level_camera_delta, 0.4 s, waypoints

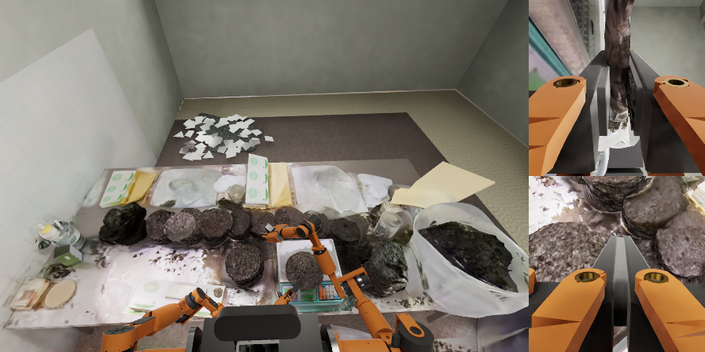R -39 1068 598, -51 76 40, 62 1 78, 0. L 139 1226 405, 73 0 69, 0 -100 0, 9. Camera 1447, -2 73 69, 100 3 0

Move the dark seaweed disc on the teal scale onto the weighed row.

R500500500 L499487501500500500498
